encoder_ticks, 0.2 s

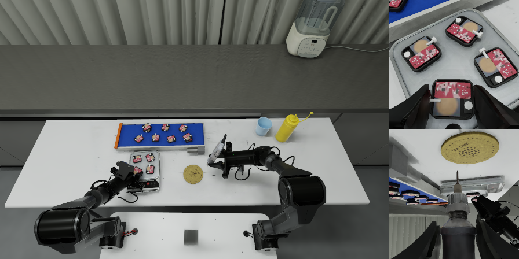R joints 5 90 -39 78 58 50, 263 -90 129, 16 84 -52, -98 18 0, 33. L joints 3 73 -6 53 -25 -25, 240 245 55, 68 -26 -69, -44 -89 -10, 40. Camera -133 -25 933, 57 1 -82, 1 -100 0
2102,3077,1607,2935,2702,2621,33,2082,2873,1974,2646,1758,1758,40

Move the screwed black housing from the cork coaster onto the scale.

2102,3077,1607,2935,2702,2621,8,2108,2904,1971,2617,1721,1774,8
